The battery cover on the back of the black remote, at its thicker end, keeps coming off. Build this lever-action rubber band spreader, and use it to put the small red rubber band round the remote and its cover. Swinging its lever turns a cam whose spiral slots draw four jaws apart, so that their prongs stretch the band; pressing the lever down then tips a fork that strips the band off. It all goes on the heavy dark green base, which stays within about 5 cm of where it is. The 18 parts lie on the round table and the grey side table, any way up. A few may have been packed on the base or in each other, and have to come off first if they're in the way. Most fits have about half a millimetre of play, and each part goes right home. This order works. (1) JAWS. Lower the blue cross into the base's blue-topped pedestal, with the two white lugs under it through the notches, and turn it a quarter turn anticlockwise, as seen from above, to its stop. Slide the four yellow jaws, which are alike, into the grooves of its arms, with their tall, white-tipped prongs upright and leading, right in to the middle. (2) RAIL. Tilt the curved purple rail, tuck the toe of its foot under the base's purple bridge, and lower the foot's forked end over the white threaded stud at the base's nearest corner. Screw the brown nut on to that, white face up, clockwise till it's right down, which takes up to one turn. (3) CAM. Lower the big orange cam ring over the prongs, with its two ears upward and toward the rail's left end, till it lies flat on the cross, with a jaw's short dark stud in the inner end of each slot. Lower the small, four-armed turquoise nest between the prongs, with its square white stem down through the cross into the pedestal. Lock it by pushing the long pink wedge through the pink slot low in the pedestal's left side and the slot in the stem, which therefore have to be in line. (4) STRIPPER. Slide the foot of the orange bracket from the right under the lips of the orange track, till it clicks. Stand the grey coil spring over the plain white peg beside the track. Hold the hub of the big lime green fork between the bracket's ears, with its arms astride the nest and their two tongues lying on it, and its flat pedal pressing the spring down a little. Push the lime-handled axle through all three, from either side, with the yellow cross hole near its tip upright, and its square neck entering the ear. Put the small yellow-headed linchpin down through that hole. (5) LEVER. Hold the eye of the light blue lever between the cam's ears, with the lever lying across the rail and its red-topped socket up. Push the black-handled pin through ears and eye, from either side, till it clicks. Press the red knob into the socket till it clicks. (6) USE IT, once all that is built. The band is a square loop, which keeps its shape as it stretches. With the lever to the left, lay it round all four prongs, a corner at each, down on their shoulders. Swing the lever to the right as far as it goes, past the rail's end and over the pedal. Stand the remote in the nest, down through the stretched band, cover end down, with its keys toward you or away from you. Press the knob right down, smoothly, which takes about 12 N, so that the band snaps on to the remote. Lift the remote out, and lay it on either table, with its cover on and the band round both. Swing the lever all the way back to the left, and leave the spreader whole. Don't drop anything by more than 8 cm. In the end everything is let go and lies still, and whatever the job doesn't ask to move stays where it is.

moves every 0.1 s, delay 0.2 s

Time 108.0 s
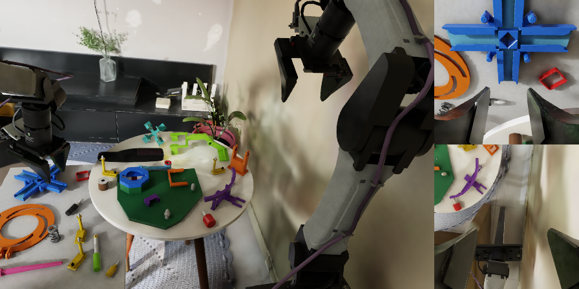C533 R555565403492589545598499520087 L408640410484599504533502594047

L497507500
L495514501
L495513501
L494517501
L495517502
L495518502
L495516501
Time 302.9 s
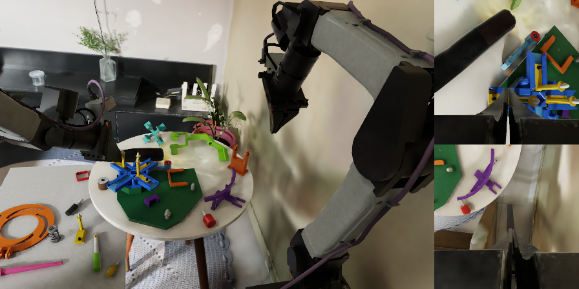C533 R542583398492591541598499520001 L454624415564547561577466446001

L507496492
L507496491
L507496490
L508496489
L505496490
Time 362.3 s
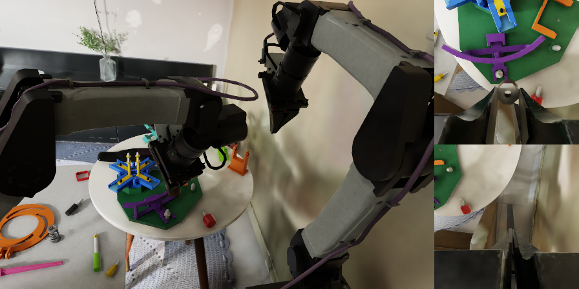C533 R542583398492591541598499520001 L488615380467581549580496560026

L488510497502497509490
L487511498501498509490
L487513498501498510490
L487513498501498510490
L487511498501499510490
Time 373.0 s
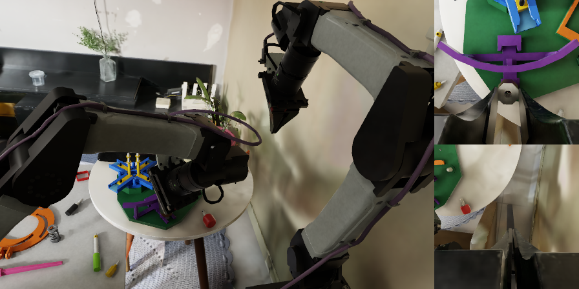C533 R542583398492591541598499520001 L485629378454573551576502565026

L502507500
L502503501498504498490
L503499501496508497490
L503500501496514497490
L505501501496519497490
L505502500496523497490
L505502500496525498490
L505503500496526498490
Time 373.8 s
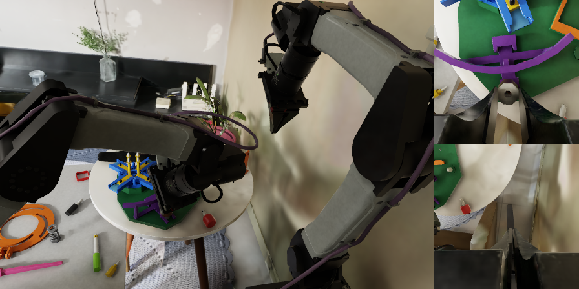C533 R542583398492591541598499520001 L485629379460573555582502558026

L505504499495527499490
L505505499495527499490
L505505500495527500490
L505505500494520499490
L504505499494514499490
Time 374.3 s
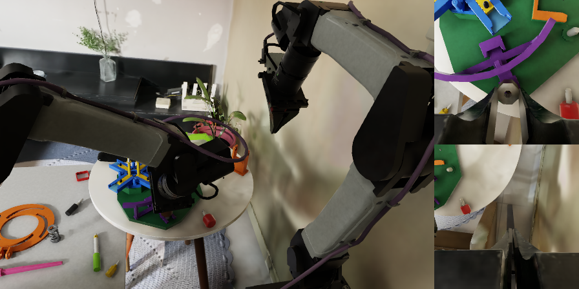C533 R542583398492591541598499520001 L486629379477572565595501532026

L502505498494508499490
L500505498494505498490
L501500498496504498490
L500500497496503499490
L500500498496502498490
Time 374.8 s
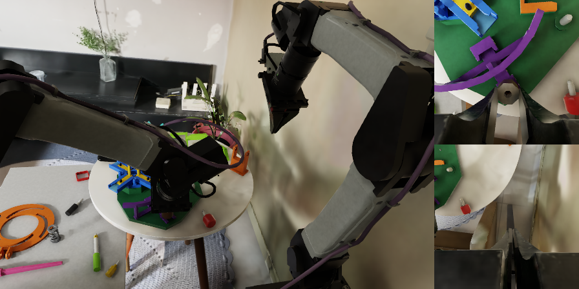C533 R542583398492591541598499520001 L486630379486573567598503517026

L500500498496501498490
L500500498496501498490
L500500497496501498490
L500500498497501498490
L500500498497501498490
L500500498497501498490
L500500498496500498490
L499500497497500498490
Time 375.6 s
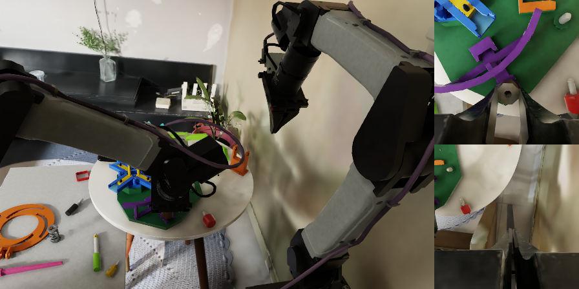C533 R542583398492591541598499520001 L487630379487574566599504516026

L500500498497500498490
L501501499499508498490
L502503500500516499490
L502503499500523500490
L503503500499526500490
L504503499498528500490
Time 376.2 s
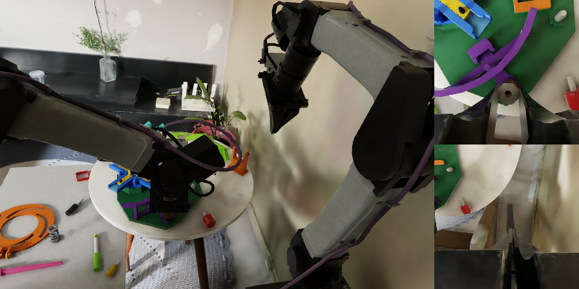C533 R542583398492591541598499520001 L487630379493573568600503508026

L504503499498529500490
L504503498498530501490
L503504497498530501490
L503504497498531501490
L503504496498531501490
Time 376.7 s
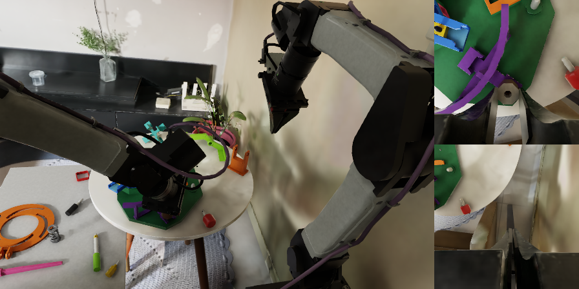C533 R542583398492591541598499520001 L487630379514573567597503476026

L503504496499531501490
L502504495499530501490
L502504495499522501490
L501504495499514501490
L501504496499508501490
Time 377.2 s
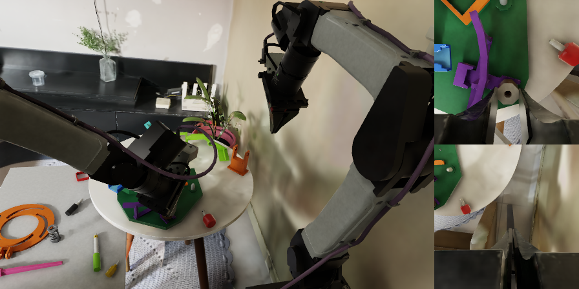C533 R542583398492591541598499520001 L488631379536574557584502445026

L500504496499505501490
L500504496499503500490
L500504496
L500504496
L500504496
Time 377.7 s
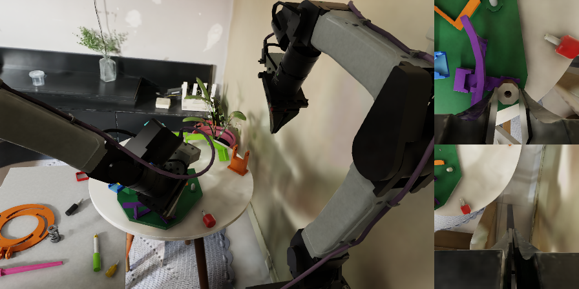C533 R542583398492591541598499520001 L488631379539574554579503438026

L500504496
L500504496
L500504496
L500504496
L500504496
L500502497
L500501498499500500490
L500501498499500500514
L500501498499500500509
L500501498499500500508
L502495501
L505488505503500497500
L505488506503500497500
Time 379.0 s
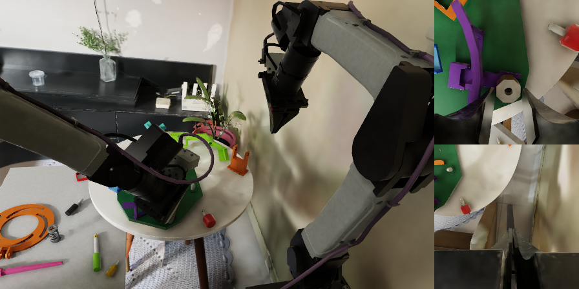C533 R542583398492591541598499520001 L487634377538577551578503437035

L505488505503500497500
L505488505503500497500
L505488505503500497500
L505488505503500497500
L505488505503500497500
L505489505503500497500
L504490505503500497500
L504492505503500498500
L503495504
L502497503
L501499501
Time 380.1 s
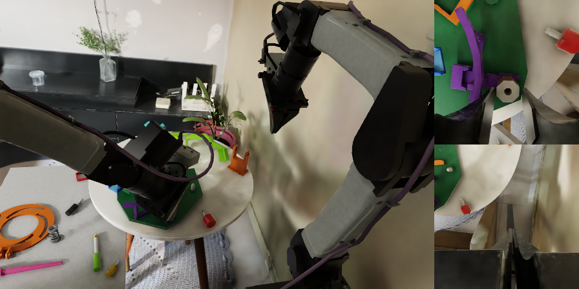C533 R542583398492591541598499520001 L487632378540575553578503437035

hold
hold
hold
R490507497500492500540 L495489492
R480513493501484501540 L489477484
R482513494501484501527 L489480484
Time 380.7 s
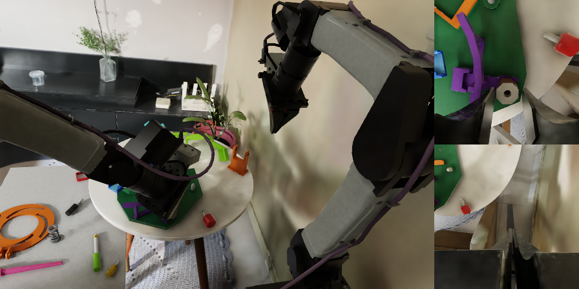C533 R542584398492591541598499520009 L488631378540575553578503437035

R479510495502482502500 L485479484498499503500
R479506498504482503500 L481486484494498506500
R475510495504480504500 L479483483493497508500
R481507496504484503500 L484485488494497506500
R481506497504484504500 L475485489494494505500
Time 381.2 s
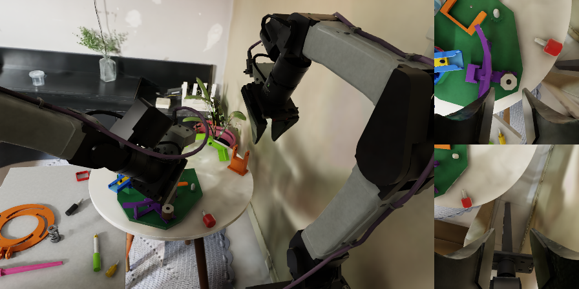C533 R537589396487592538594499534043 L487618377544570556578501437035

R479506498504483504500 L462492489492491506500
R476509496504480504500 L452494487491488507500
R480507497503483503500 L459497490492489506500
R480507497504483504500 L458499489491488505500
R479507496504483504500 L455502488490487506500
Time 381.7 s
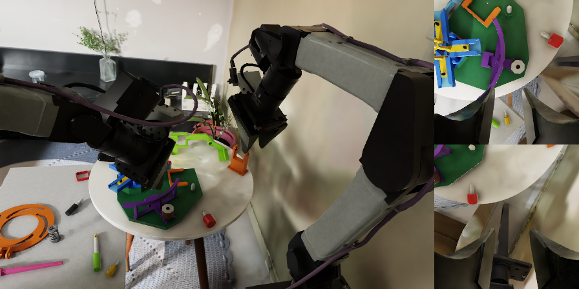C533 R530594393478591534585501553043 L479607375540572557581501442035

R476510494503480504500 L448500488489486506500
R479506496503484504500 L458502488491488505500
R479506497503484504500 L458501486490488505500
R478509496503483504500 L457502485489488505500
R476512494503480504500 L449499486489486505500
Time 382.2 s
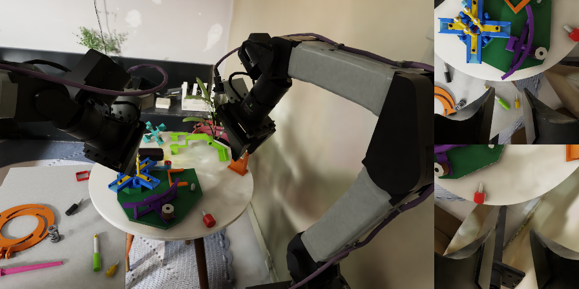C533 R525597392471591531574501567043 L465601375532574559588499452035

R480510495502483504500 L460499487491489504500
R480509496502483504500 L462498486491489503500
R478510496502482504500 L461498485490489503500
R475513494502480504500 L454497485488487503500
R479512495501484504500 L464498485489490502500
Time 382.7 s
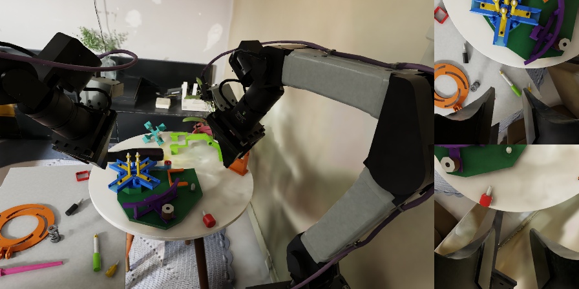C533 R519601390464590526562501579043 L451597374523578559594499465035

R479513495501484504500 L465498484489491502500
R478514495501482504500 L464500482488491502500
R475516493501480503500 L456499482488489502500
R479513494500483503500 L467500483489492502500
R479513494500483503500 L467501482489492502500
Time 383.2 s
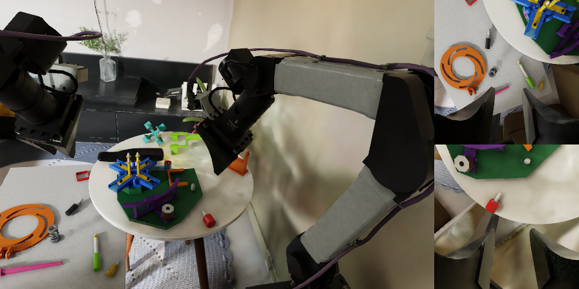C533 R513605388458589520546501589043 L435592375513580558598499480035

R478513494500482504500 L466501481488492502500
R475516491500480504500 L457500482488490501500
R479514492500483503500 L467501482489493501500
R479513492500483504500 L469501481489494501500
R478513492501482504500 L469501481488494501500
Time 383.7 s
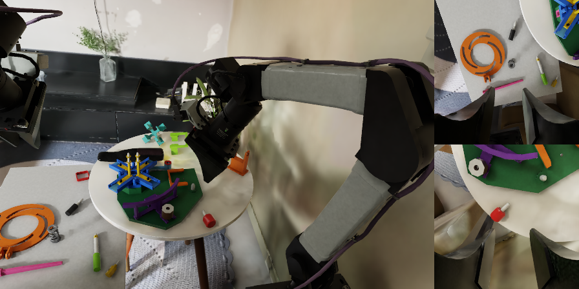C533 R507609386454588512529502596043 L419588374503583556600499496035

R476516490500480504500 L461500482487491500500
R480514491500484503500 L470503483488494500500
R480514492500483503500 L472506483487494499500
R480514491500482504500 L471509483485494499500
R477517489499480504500 L463506484485491499500
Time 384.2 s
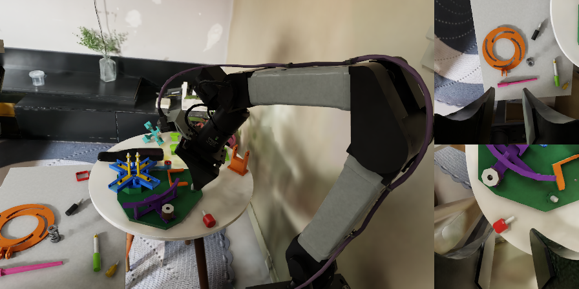C533 R501613384452587505512501599043 L404582372495584554600500510035

R481514490499484504500 L473508486486494498500
R477516488499480504500 L490512486487499498500
R473518487500476504500 L503515487488502497500
R476516488499480504500 L506515489489502497500
R476515489500480504500 L505514491490502497500
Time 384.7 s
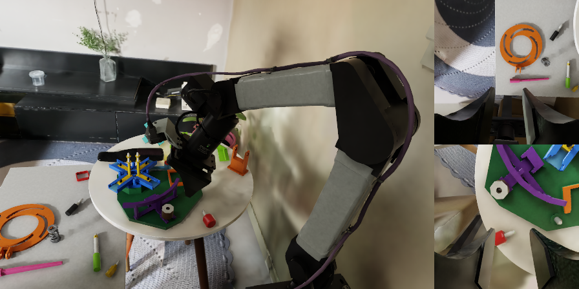C533 R495618382451587496493501600043 L393580371488586549598502520035

R477511492501482506500 L505514492490501497500
R476512492500481506500 L504512493492501497500
R478510493500484505500 L503507494495501498500
R482508495500488505500 L502503496
R485506497500492505500 L501502498
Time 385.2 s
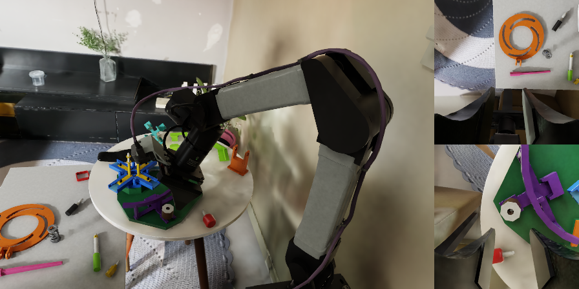C533 R490625378452587486475501597043 L393583369490590543598502519035

R487506498500494505500
R489508497499495504500
R491510496498495504500
R492512494498495503500
R494513492497496502500
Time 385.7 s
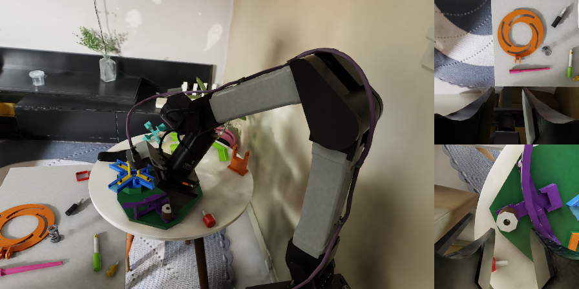C533 R487628379452586485468499595043 L394583368491591541598501518035

R495511492497496502500
R495508493497496502500
R495506493498496503500
R495506493498496502500
R495506493498496502500
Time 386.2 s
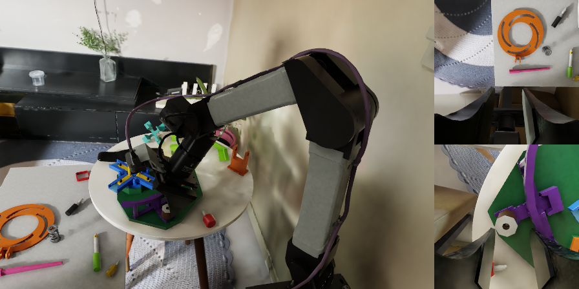C533 R486630379452586484467499594043 L394583368491591541598501518035

R495505493498496502500
R496505494498497502500
R497503495498498502500
R498501498
hold
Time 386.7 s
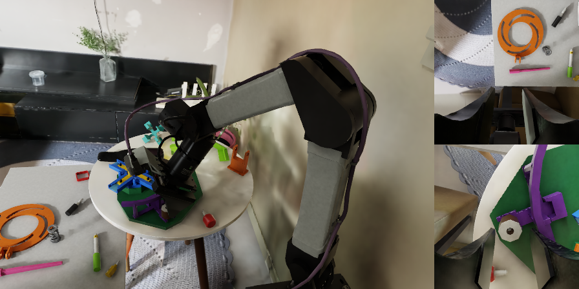C533 R485631378451585482464499593043 L394583368491591541598501518035

hold
hold
R501500500500501499460
R501500500500501499460
R501500501500500499473
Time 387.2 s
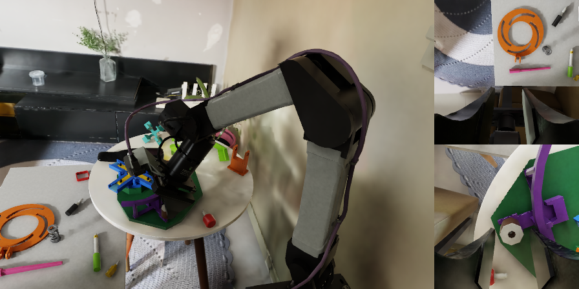C533 R485631377450584481464500593043 L394584368491591540598501518035

R501500502501501499473
R501500502501501499473
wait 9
R501501502501508499490
R500502502500516499490
R500502502500523500490
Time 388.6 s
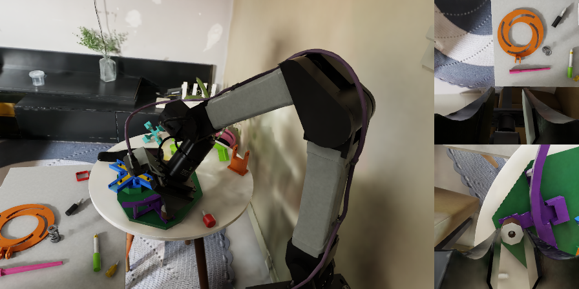C533 R485631377450584480464500593028 L394584368491591541598501518035

R500502503500527501490
R501502503500528501490
R501502503499529501490
R501502504499530501490
R501502503499530501490
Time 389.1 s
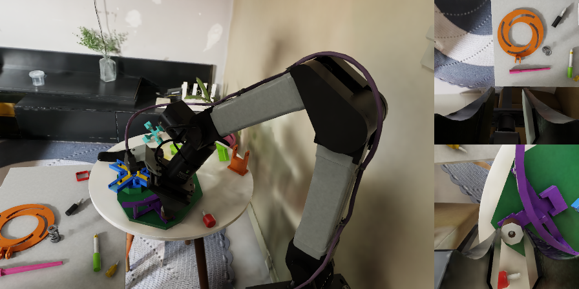C533 R485631377447585494489500599028 L394584368491591541598501518035

R501502503499530501490
R501502503499531501490
R502502503499531501490
R502502503499531502490
R502502503499531502490
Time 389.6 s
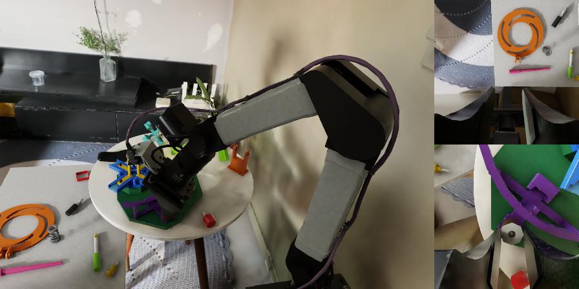C533 R485631378449585513522499597028 L394584368491591541598501518035

R502502502499531502490
R502502502498531502490
R502502502498531503490
R502502501498531503490
R502502501499530503490
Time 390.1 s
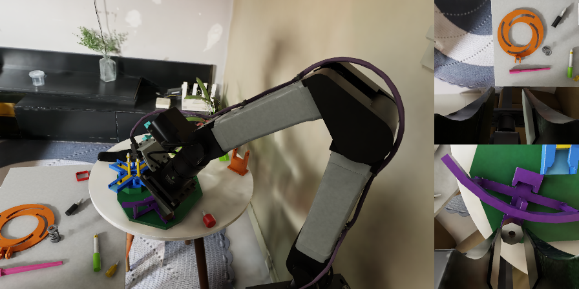C533 R485631379457585529554498584028 L394584368491591541598501518035

R503503501499530502490
R502503501498530502490
R502503501498531502490
R503503501497531501490
R503503501497531501490
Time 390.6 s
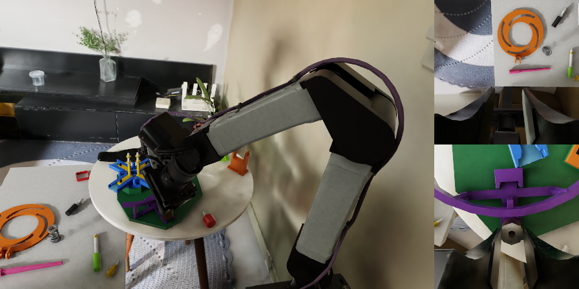C533 R486631379468584543579499561028 L394584368491591541598501518035

R503503500497531501490
R503503500498531501490
R503502500498531502490
R503503500498531502490
R503503500498531502490
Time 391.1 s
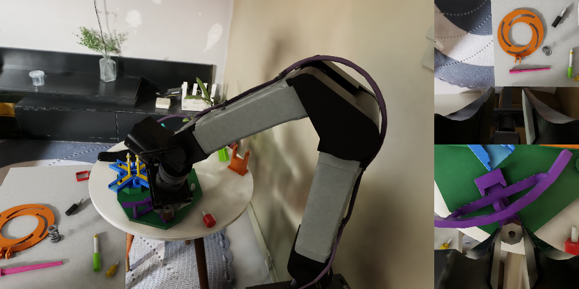C533 R486632380485585551595499530028 L394584368491591541598501518035

R503503500499531501490
R503503500499531501490
R503503499499531501490
R503503499499531502490
R503503499499531502490
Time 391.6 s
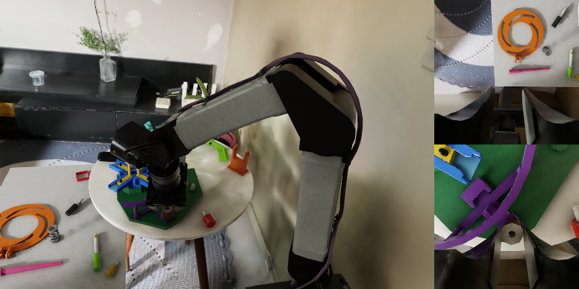C533 R487632380503585553600498496028 L394584368491591541598501518035

R503503499499532502490
R503503499499524502490
R502503499499516502490
R501503499499509502490
R500503500499506501490
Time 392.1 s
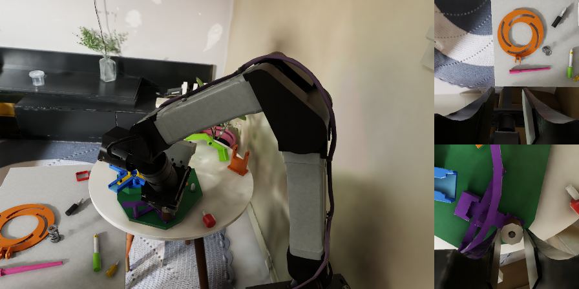C533 R488632379519585550594499466028 L394584368491591541598501518035

R500503500499504501490
R499502500499503500490
R500503500
R499503500
R500502500
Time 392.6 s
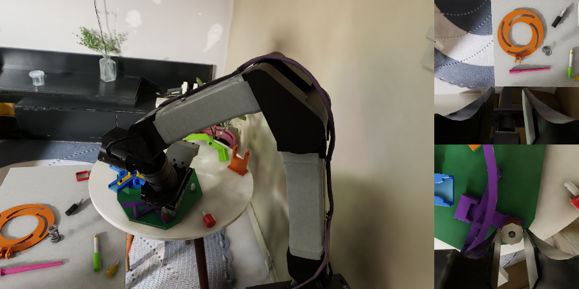C533 R488632379521585549592500461028 L394584368491591541598501518035

R500502500
R500502499
R499502499
R499502499
R500501500499500500515
R501500500500500500515
R501500500500500500513
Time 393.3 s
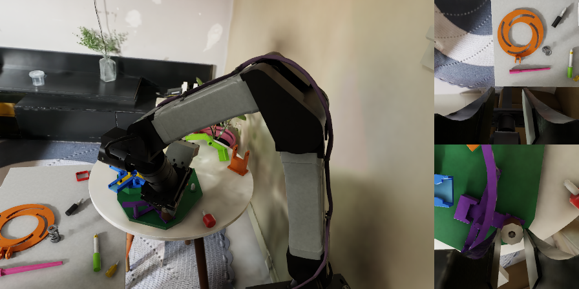C533 R488632379522585549592500460028 L394584368491591541598501518035

R501496500
R500495501
R500495502
R500495502
R500495502
R500496502
R500496502
R501496501
R500496501
R501496501
R501496502
R501496502
R501498501
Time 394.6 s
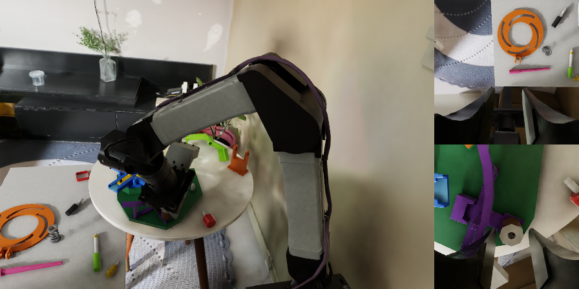C533 R488633379522585547591499459041 L394584368491591541598501518035

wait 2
R502500501
R502500501
hold
R501497500
R500493500
R499489500500496500500
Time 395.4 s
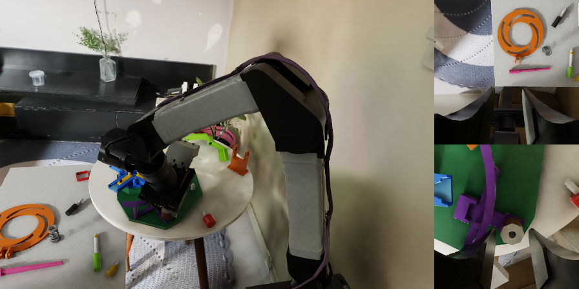C533 R488632379522585548592500460041 L394584368491591541598501518035

R498486501500492500500
R498485501499485500500
R499489500499480500500
R499495499499476499500
R499500498498473498500
R497502499498472498500
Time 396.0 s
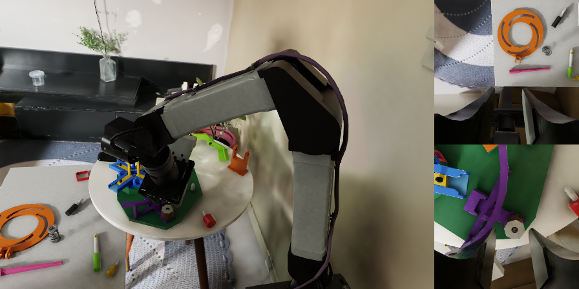C533 R487627380515584552595502470041 L394584368491591541598501518035

R496503498497471499500
R494503497496471500500
R491502496496470500500
R490502496496469501500
R490502495496469501500
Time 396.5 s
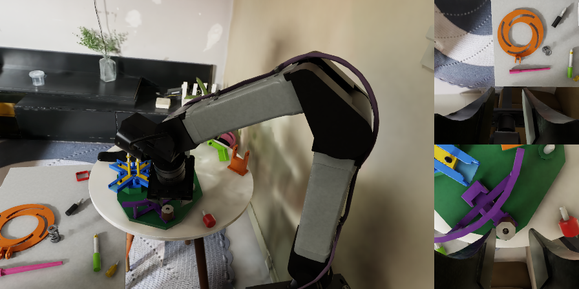C533 R489627381499583556600498504041 L394584368491591541598501518035

R490502495496468501500
R488501495496468502500
R488502494496468502500
R488501493496468502500
R488501493496467502500
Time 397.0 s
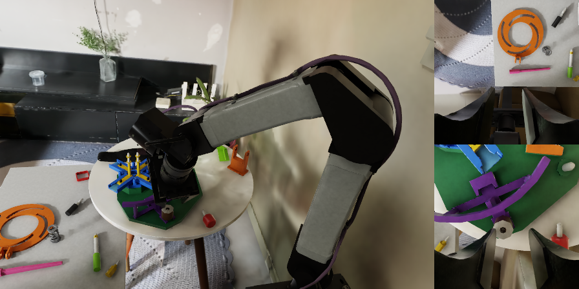C533 R489627381483584552593496537041 L394584368491591541598501518035

R488500493496467503500
R488500493496467503500
R488500492497467503500
R487500491497466503500
R488500490496466504500
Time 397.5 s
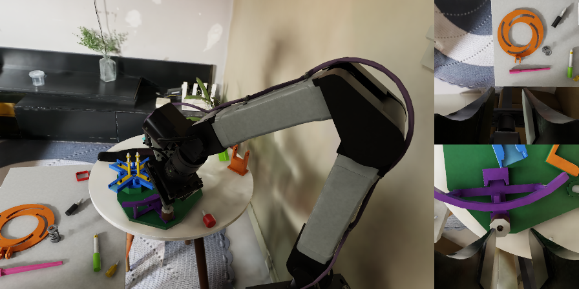C533 R489627381469585543576495565041 L394584368491591541598501518035

R488499491496466504500
R489499490496466504500
R488498490496466504500
R488498489496466504500
R489498489496466504500
